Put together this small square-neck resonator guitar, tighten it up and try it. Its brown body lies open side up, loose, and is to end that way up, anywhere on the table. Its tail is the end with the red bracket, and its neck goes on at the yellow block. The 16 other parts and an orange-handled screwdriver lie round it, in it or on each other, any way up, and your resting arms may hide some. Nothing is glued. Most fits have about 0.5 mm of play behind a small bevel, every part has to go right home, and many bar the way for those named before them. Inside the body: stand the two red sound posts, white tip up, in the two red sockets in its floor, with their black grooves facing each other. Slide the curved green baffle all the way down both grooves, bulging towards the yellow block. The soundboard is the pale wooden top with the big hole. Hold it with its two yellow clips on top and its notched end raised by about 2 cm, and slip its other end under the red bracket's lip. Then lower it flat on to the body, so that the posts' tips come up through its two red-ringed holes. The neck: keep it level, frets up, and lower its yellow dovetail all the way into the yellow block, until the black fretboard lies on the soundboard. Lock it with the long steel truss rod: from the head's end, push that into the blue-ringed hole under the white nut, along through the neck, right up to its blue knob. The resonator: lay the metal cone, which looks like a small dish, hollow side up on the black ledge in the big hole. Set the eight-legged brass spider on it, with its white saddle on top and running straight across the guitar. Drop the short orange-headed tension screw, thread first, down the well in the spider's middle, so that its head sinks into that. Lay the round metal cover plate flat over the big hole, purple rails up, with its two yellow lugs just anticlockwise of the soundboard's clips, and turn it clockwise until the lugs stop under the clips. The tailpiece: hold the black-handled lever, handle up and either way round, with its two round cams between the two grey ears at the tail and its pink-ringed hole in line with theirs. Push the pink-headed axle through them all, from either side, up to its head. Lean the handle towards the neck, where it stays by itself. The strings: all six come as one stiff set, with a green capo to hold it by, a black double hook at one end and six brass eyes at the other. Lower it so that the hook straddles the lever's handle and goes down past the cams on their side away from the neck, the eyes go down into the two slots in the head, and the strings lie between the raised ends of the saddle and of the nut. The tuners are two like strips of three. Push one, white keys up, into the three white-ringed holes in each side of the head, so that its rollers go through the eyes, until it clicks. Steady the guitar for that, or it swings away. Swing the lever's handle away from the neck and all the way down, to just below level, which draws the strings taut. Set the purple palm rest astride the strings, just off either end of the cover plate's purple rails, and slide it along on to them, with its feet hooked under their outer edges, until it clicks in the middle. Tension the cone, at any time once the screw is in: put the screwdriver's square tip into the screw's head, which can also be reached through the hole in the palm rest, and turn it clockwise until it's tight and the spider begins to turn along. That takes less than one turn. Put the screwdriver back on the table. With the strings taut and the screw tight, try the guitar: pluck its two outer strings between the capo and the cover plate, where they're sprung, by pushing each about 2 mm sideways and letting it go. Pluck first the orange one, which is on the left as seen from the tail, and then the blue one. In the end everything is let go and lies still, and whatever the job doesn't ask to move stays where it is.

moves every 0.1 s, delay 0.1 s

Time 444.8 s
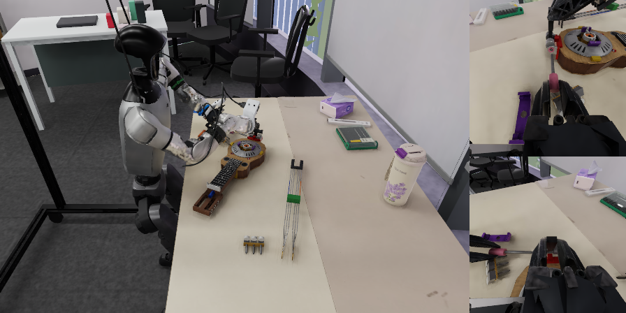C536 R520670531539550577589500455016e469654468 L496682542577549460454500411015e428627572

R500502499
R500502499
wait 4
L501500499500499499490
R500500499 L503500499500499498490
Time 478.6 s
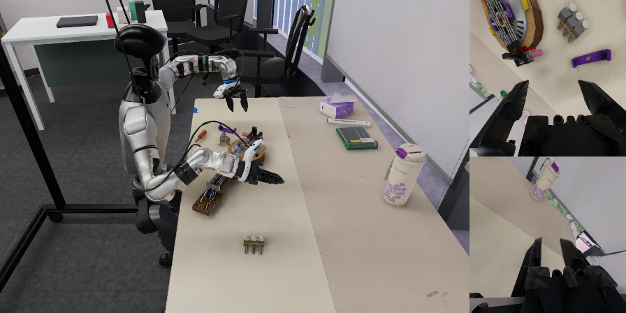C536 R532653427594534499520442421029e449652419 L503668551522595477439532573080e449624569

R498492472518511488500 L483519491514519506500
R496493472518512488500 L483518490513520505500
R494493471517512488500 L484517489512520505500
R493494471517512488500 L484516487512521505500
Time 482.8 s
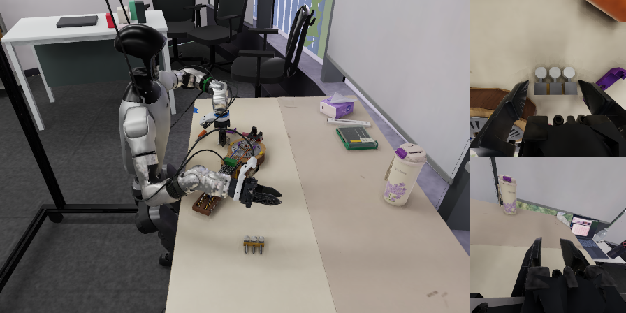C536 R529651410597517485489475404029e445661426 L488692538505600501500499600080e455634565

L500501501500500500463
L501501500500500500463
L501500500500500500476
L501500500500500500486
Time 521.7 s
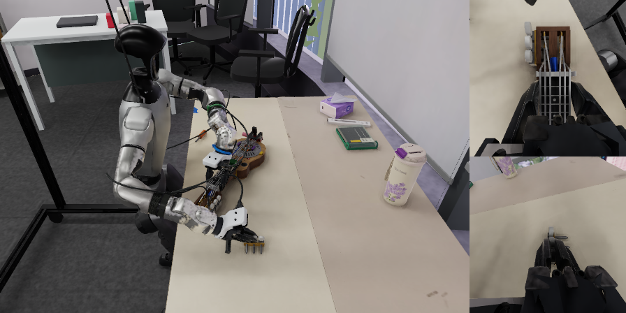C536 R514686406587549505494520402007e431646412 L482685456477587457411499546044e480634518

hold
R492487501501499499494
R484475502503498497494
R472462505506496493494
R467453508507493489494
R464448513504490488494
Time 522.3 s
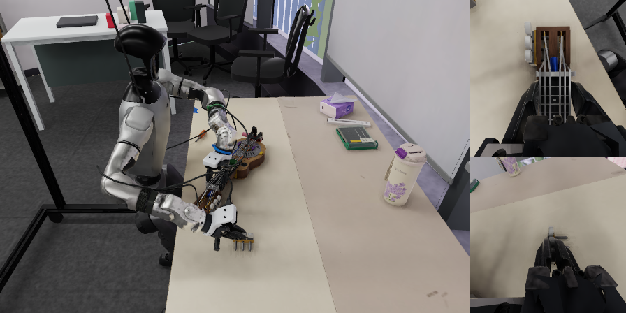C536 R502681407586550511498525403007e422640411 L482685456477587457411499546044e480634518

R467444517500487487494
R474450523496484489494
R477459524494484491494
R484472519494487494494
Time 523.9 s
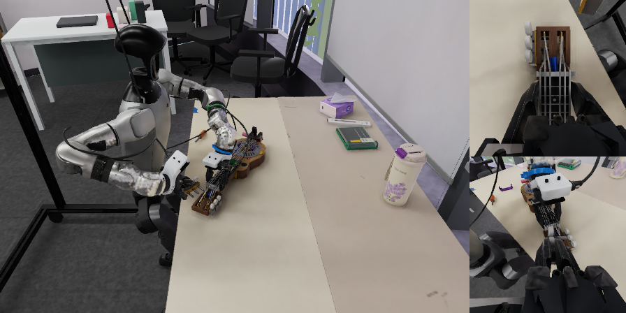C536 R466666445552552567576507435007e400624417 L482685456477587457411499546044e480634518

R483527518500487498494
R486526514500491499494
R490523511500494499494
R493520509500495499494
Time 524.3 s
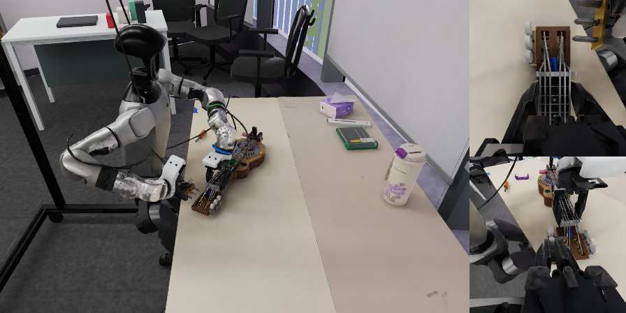C536 R463674451544552573585502447007e401629417 L482685456477587457411499546044e480634518

R493518508500496500494
R494514507501497500494
R494512506
R495510505501499500494
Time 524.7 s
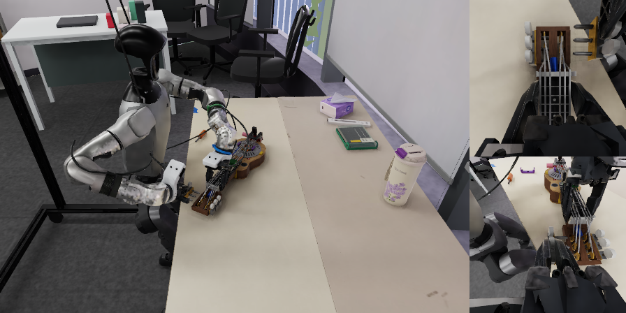C536 R462679453541552575588500452007e403634417 L482685456477587457411499546044e480634518

R495509505501498500494
R496509505
R495508505501498501494
R495505504
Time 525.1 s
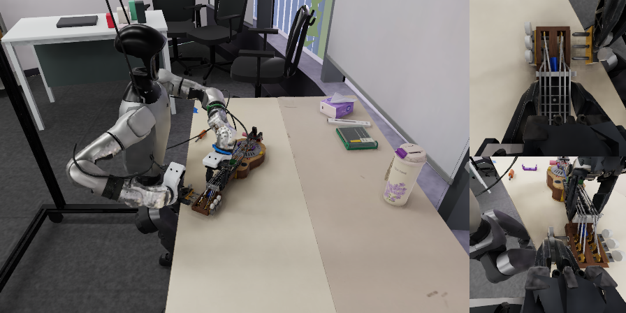C536 R461682454540552576589499454007e403636417 L482685456477587457411499546044e480634518

R496503503
R497501502
R497501502
R497500502
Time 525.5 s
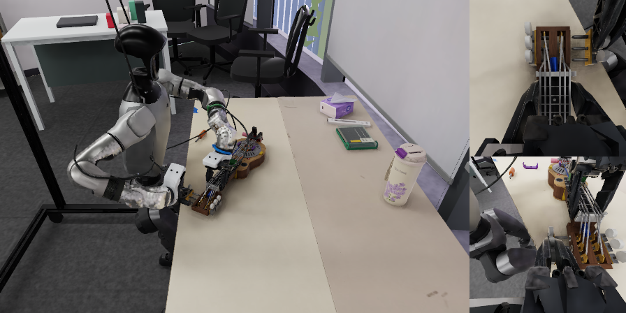C536 R461682454539552576589499455007e403636417 L482685456477587457411499546044e480634518

R497500502
R497500502
R498500501
hold
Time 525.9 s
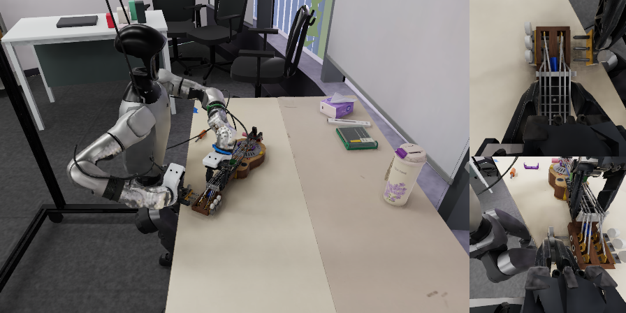C536 R461683454538552576589500455007e403636417 L482685456477587457411499546044e480634518

hold
hold
R502500499501501500494
R504500497502501500494
R505501496
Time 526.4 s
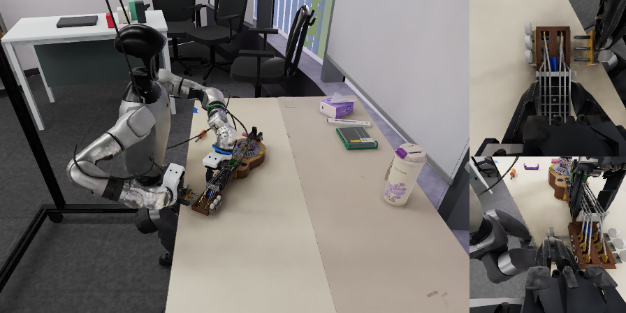C536 R461683454539551577589501454007e403636417 L482685456477587457411499546044e480634518

R505500497
R504500498
R504500498
R504500498
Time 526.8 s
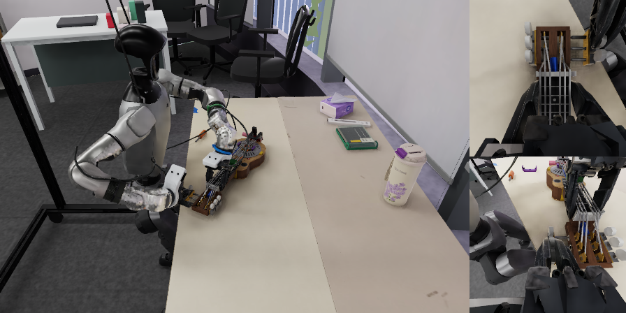C536 R462683453540550577589501454007e404637417 L482685456477587457411499546044e480634518

R505500498
R505500497
R506500497
R507500496
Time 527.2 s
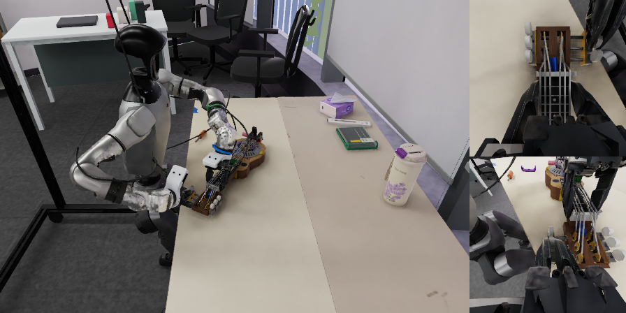C536 R463683453539550577589502454007e405638416 L482685456477587457411499546044e480634518

R507500496
R508499496
R509500495
R510500495
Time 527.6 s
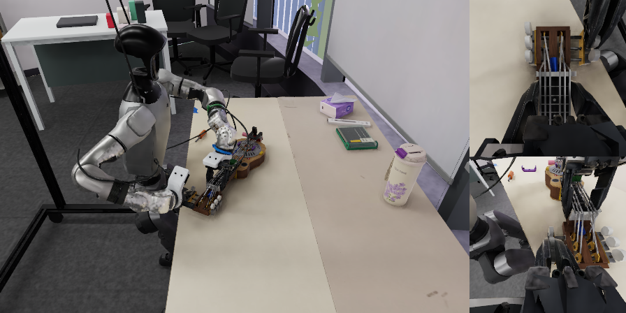C536 R464683452537550578589503455007e407638415 L483685456478587456411500545044e480634518

R511500494
R511500493 L498500500
R512500493 L497500500
R508500495 L497500500
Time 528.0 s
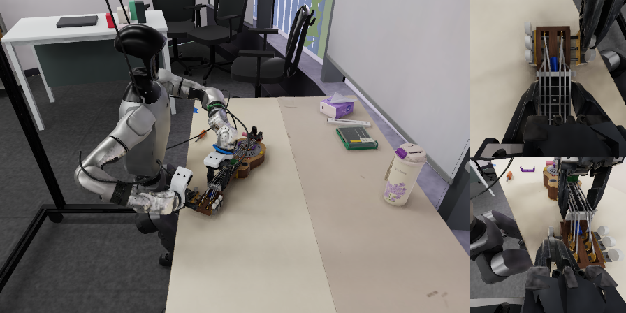C536 R467683451538550578589503455007e408639415 L483685456478587456410500545044e480634518

R506500496 L498500500
R504500496 L498500500
R504500496 L498500500
R504500496 L498500500
R504500497
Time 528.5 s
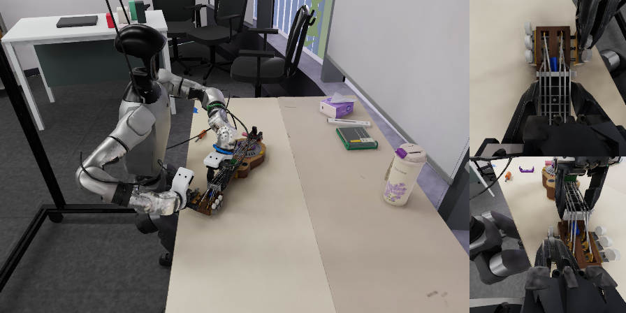C536 R467683451537550578589503455007e409639415 L483685456478587456411500545044e480634518

R504500497
R504500497
R503500497
R501500498
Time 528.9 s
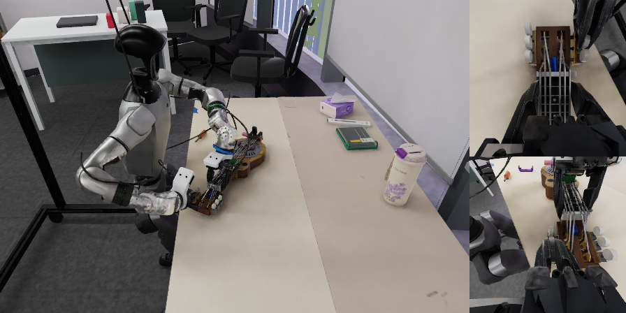C536 R468683451538550578589502455007e409639415 L483685457478587456411500545044e480634518

R500500500
hold
hold
hold
hold
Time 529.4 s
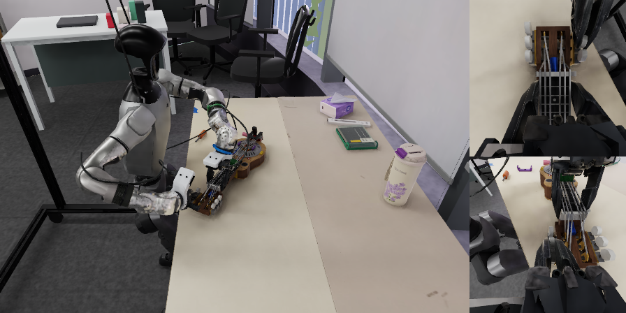C536 R468683450539550577589501454007e409640414 L483685457478587457411500545044e480634518

hold
R500500501
R501500501500499499494
R503500500
R504501499
R504501499
R504501499
R505500499
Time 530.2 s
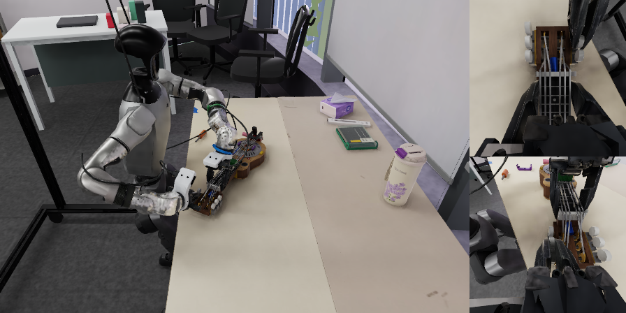C536 R469683450538550577589501455007e410640414 L483685457478587457411500545044e480634518

R504500499
R503500499
R503500499
R503500499
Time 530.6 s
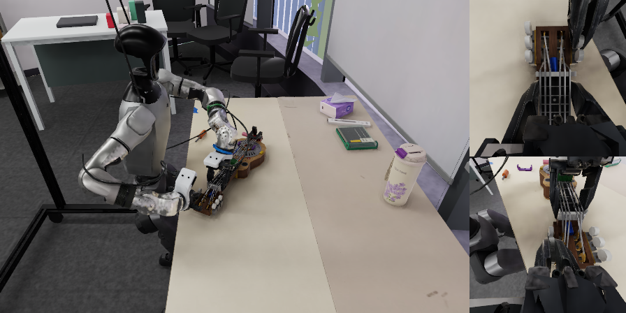C536 R470683450538550578590501456007e411640414 L483685457479587457410500545044e480634518

R503500499
R503500499
R503500499
R503500499
R501500500500501500515
R498500501500501500515
R498500502500500500512
R496500504
R496500504
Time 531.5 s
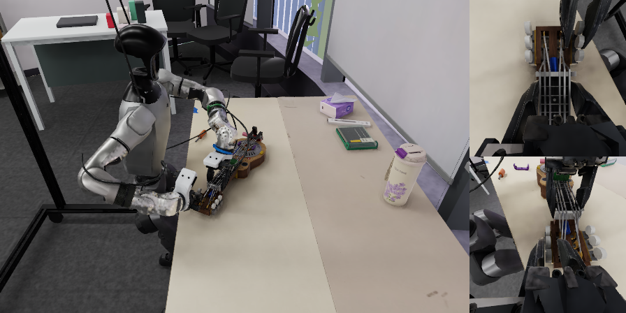C536 R470683449540551576589500453020e410640414 L483685457478588457411500545044e480634518

R497500504
R497500504
R497500504
R497500503
R497500503
R499500502
hold
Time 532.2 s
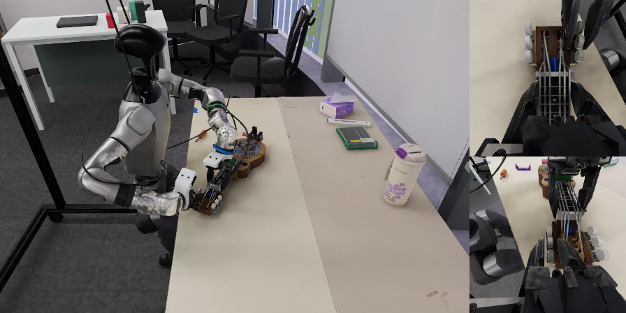C536 R470683450539550577589500455020e410640414 L483685457478587457411500545044e480634518

hold
hold
hold
L500500499500500500515
L500500499500500500515
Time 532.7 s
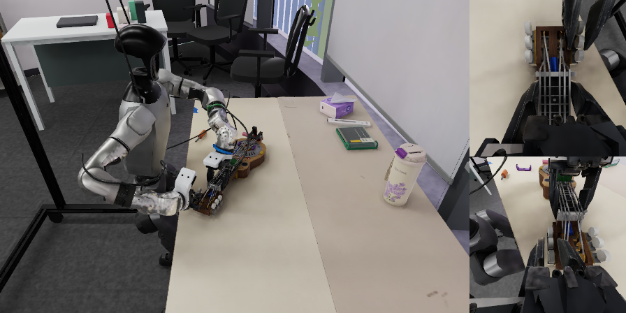C536 R470683450539550577589500455020e410640414 L483685457478587457411500545046e480634518

L501500500500500500512
L504501501
L504501501
L503500501
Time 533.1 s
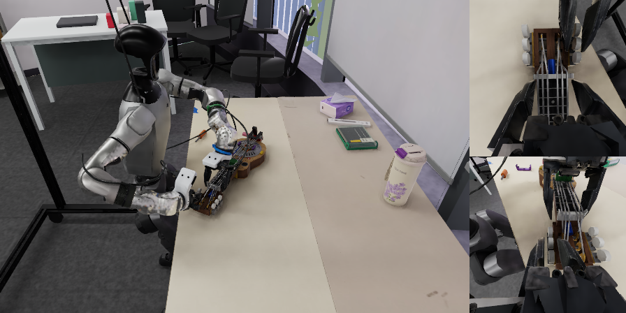C536 R470683450539550577589501455020e410640414 L482685456477587457411499546058e480634518

hold
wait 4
R494493489 L503487506
R489486478 L506475512
R492478470500503499500 L507466517501502499500
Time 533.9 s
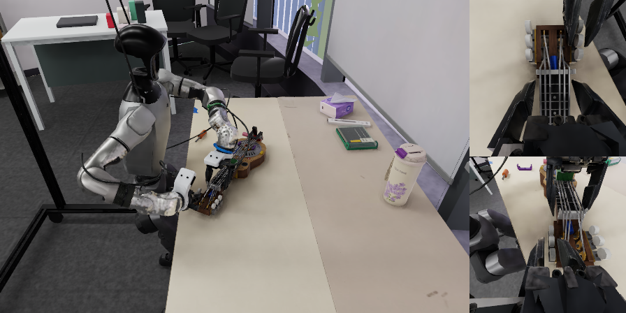C536 R467682447538551577589502455020e409638414 L485682459479588457411500545058e480631520

R500473470500505496500 L505466518501504499500
R516472475500510494500 L506470523504509496500
R529471479499515492500 L507474527506513493500
R538476481499519492500 L508478529508516490500
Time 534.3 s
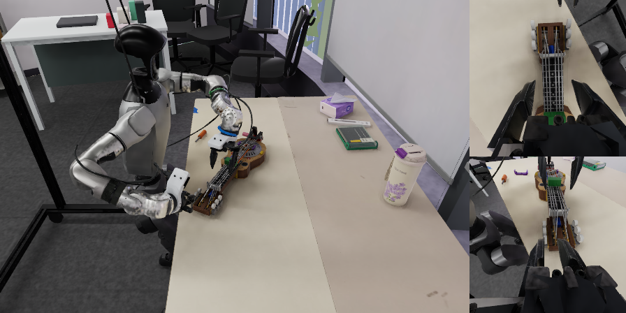C536 R470674439547549573585498447020e407634414 L488671467479590463414502552058e481623526

R540480482499520492500 L510482531509517489500
R529487487499514494500 L507488522506512492500
R528489486499514494500 L509489523506512491500
R532489484499516493500 L511488526507513489500
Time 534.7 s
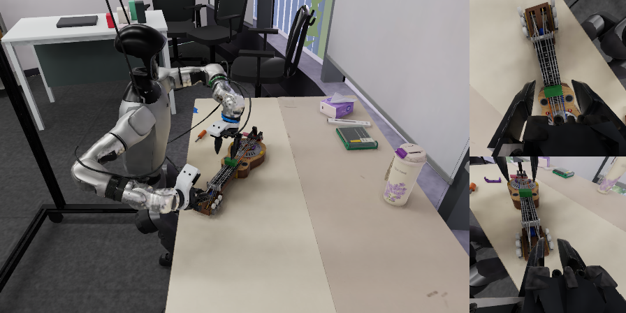C536 R481669434564546562573491432020e409634413 L491666476484595473424505565058e481616531

R527491487499513494500 L510489521506511491500
R526491485500514494500 L510491522506511490500
R530491482500517493500 L513491525506512488500
R524492485500513495500 L513492521505509490500
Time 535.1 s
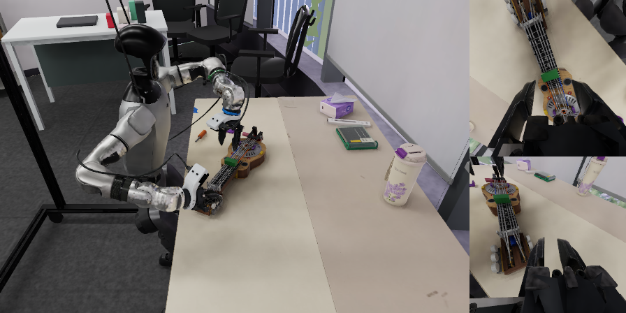C536 R491666429577540549558485420020e411636412 L495662485493598481434510574058e479612535

R524493483500514496500 L513494521506511489500
R528491480499517494500 L515493524507512487500
R523492484500514495500 L513494520505509489500
R522492482500514495500 L513496520505510489500
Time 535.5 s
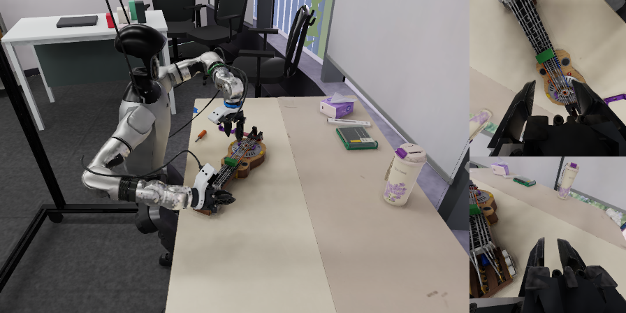C536 R500663424587535535543482412020e415638412 L499659493504599488445512582058e477610541

R526489479500517494500 L517497523506512487500
R534485475499520493500 L521498530508514483500
R534486474499522493500 L521501530508515483500e489493516
R535487476499521494500 L519504530509515484500e489495516
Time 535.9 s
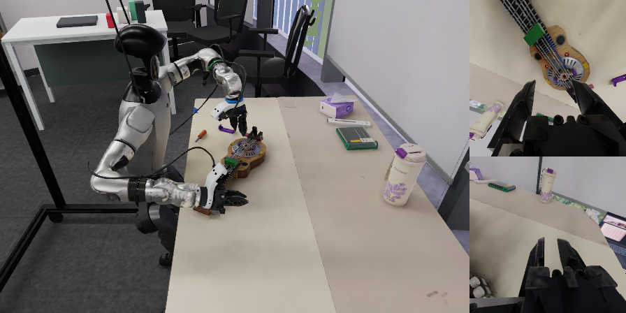C536 R511659417595527516522479405020e422641411 L505658501519598493460515590058e474608546

R535487478499521494500 L517507531509515485500
R524493484499515496500 L512506521507511490500
R524493488498513496500 L510508521507509492500
R525490490498512496500 L508509519507509493500
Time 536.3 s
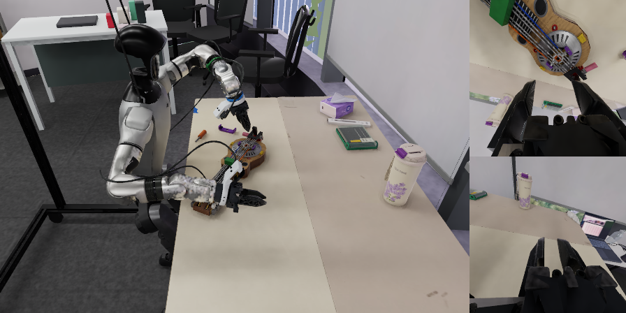C536 R521655413598521497502478403020e431644411 L510660509532595497475512596058e471607550

R528487492497512495500 L508510522507508493500
R519493492497510498500 L506508516506507495500
R510497494498506499500 L504509515506506496500
R503498495498503499500 L504509515505505497500
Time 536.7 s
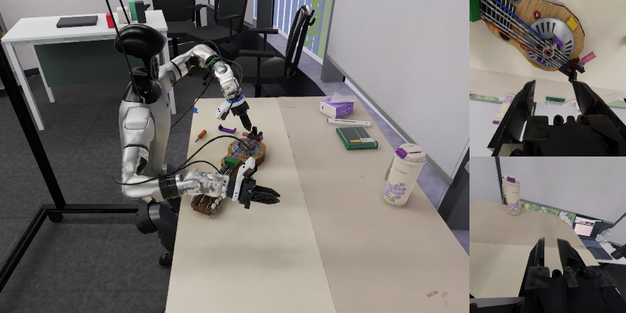C536 R529653411597518486491476403020e438646412 L512662515539592500485507599058e469608553

R501496496 L503509516505505497500
R502493497 L502508513504504498500
R502493498 L502507511504503498500
R502493498 L501507510504503499500
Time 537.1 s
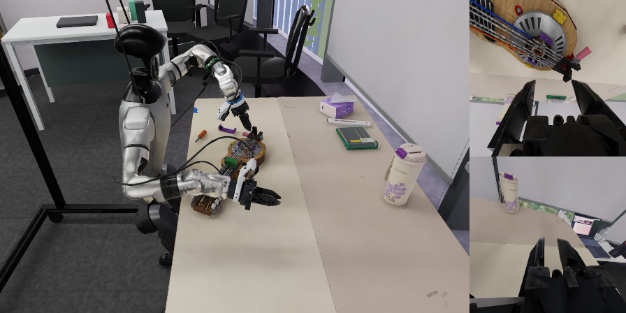C536 R529653411597518485490476404020e438646412 L513664519542591501490503599058e468609554

R501494499 L502507510504503499500
R501495499 L502507511504503499500
R501496499 L502506509503502499500
R500497500 L501504507
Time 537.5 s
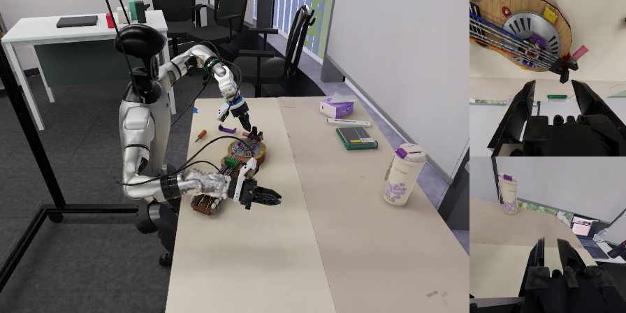C536 R529652411597516485489475404020e439646412 L513666521544590503494500600058e467609555

L501503505
L500502504
L500502503
L500502503
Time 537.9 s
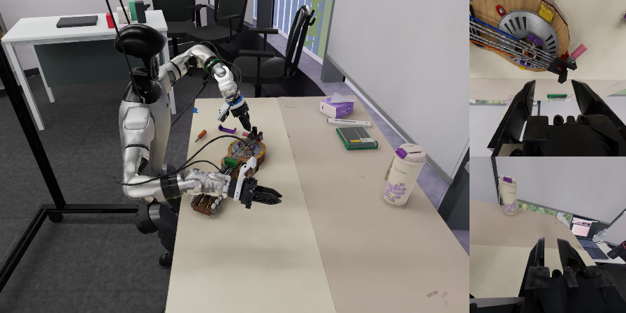C536 R529651411598516485489475404020e439646412 L513666522544590503495499600058e467609555

L500502503
L501501502
hold
hold
hold
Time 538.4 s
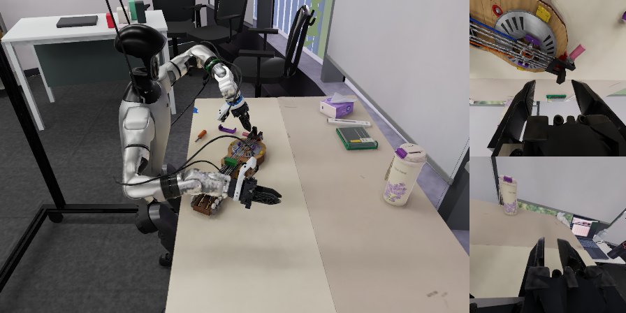C536 R529652411598516485489475404020e438646412 L513666522544590504494499600058e467609555

hold
L500500500500500500460
L500500500500500500460
L500500500500500500460
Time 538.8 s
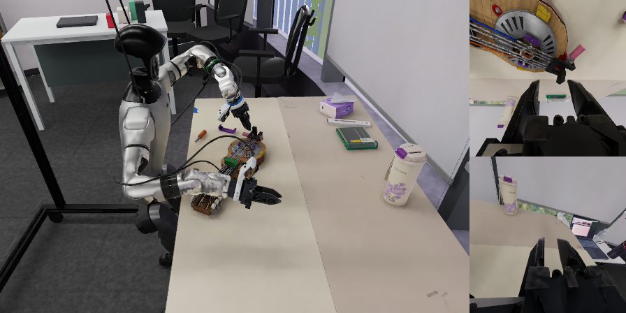C536 R529652411598516485489475404020e438646412 L514666522544590504494499600026e467609555

L500500500500500500474
L499500500500500500489
hold
hold
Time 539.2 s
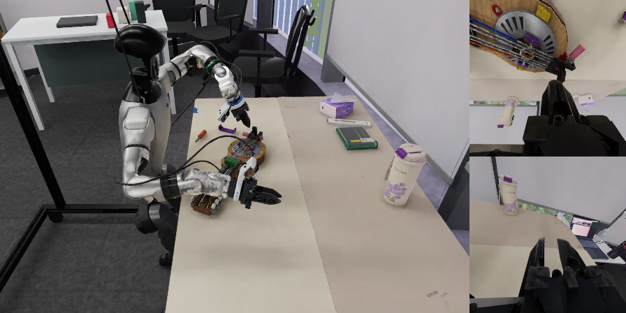C536 R529652411598516485489475404020e438646412 L513666522544590503494499600000e467610555

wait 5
L504507500
L508513501
L512514503
L513511505
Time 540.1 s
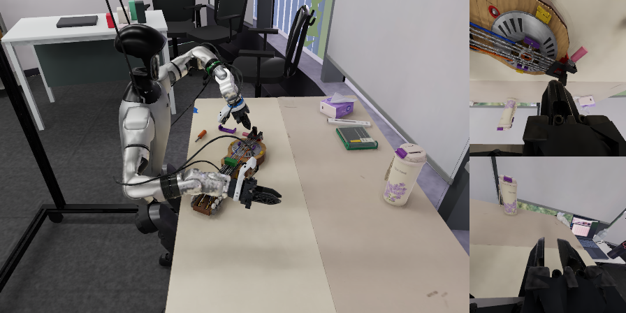C536 R529652411598516485489475404020e438646412 L515670523543590503494499600000e468611555

L511504509
L508500511
L507496514
L508494515
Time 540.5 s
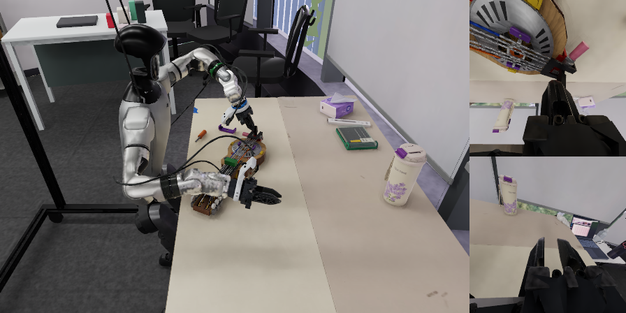C536 R529652411598516485489475404020e438646412 L518671526543590504494499600000e468612555

L510494517
L510495517
L510498517
L510500517
